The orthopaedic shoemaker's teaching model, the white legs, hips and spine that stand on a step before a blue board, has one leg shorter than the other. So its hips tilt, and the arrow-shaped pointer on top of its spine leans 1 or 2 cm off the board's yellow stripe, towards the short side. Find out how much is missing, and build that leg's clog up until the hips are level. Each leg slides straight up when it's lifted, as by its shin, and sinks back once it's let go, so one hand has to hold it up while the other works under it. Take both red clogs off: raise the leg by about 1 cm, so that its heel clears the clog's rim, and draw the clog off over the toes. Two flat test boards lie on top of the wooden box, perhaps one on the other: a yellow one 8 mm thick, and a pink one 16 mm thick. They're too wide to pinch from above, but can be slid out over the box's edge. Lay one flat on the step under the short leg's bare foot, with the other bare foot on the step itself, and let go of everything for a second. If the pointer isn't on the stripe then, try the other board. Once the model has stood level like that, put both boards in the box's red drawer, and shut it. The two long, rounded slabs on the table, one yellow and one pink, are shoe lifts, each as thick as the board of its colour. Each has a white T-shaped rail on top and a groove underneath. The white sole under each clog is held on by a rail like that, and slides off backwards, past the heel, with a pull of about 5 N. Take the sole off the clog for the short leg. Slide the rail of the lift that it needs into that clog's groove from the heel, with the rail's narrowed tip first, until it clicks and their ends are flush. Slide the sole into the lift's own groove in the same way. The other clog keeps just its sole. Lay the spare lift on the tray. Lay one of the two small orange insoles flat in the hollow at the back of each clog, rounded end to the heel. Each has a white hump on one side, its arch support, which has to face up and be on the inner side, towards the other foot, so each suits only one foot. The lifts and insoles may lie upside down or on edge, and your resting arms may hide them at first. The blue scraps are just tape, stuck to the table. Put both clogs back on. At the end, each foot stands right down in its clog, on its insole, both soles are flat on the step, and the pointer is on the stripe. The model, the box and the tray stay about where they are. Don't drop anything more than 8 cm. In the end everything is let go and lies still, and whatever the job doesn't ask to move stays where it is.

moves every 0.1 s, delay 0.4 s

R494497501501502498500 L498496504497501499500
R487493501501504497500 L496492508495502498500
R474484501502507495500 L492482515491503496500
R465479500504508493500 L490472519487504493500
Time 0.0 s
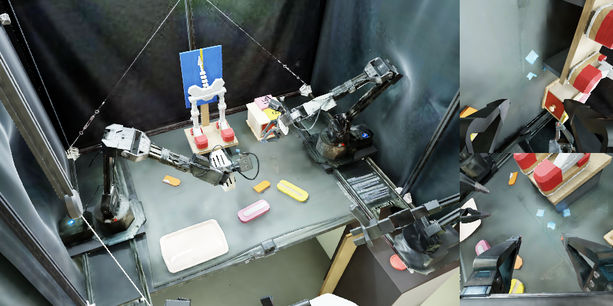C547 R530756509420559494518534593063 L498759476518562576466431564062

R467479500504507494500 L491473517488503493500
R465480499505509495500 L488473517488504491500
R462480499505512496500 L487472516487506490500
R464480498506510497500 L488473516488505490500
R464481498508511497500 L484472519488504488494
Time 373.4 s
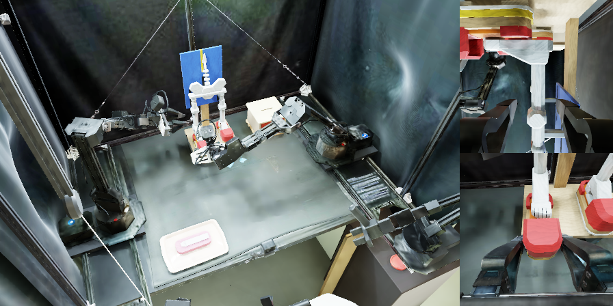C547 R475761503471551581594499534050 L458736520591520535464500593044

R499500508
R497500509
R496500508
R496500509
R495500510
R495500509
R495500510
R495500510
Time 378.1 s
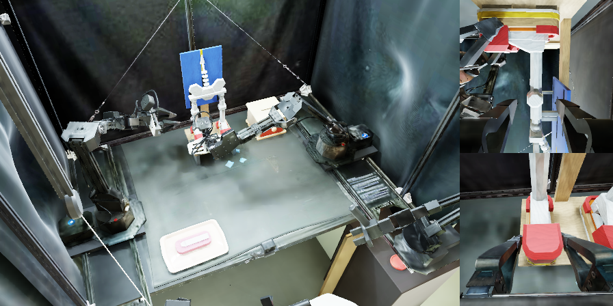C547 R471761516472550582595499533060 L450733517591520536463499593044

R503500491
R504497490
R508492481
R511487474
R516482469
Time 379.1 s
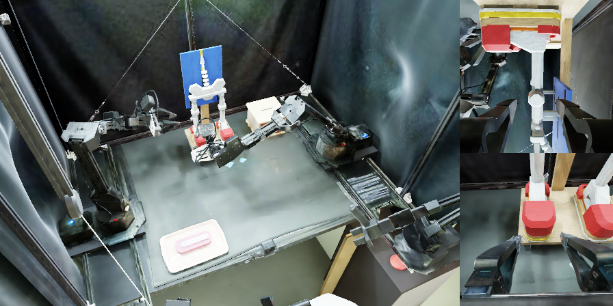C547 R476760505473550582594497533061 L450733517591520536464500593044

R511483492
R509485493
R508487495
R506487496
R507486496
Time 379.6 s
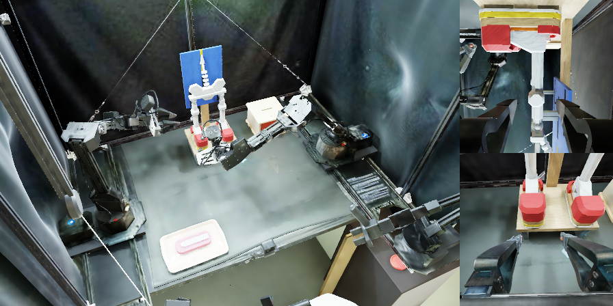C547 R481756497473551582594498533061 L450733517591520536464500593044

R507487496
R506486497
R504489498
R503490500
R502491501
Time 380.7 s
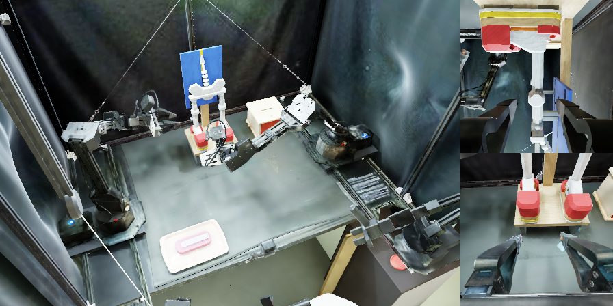C547 R485753494473551582594498533061 L450733517591520536464500593044

hold
hold
hold
hold
hold
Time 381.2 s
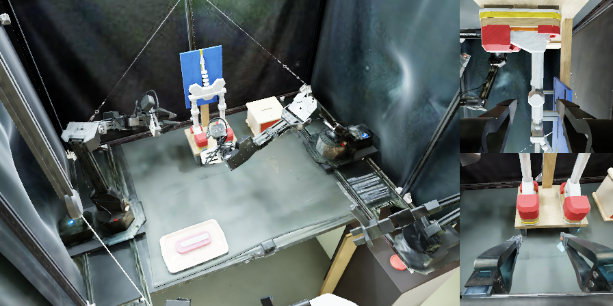C547 R485751494472551582594499533061 L450733517591520536464500593044

hold
hold
hold
hold
hold
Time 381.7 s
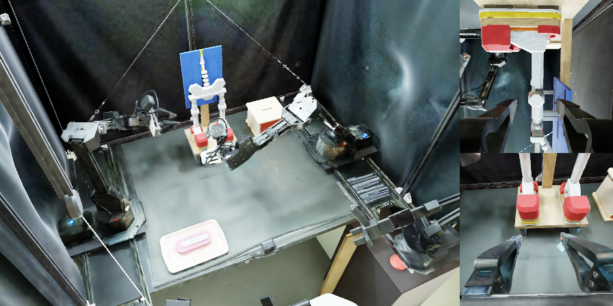C547 R485751494472551582594499533061 L450733517591520536464500593044

hold
hold
hold
hold
hold
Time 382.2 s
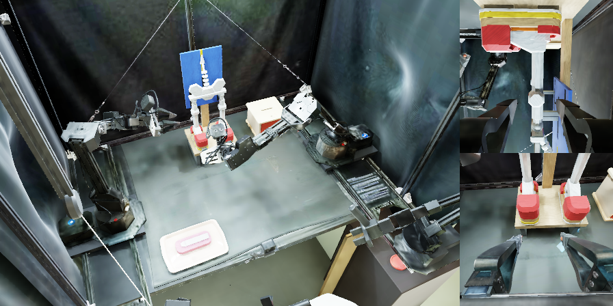C547 R485751494472551582594499533061 L450733517591520536464500593044

done
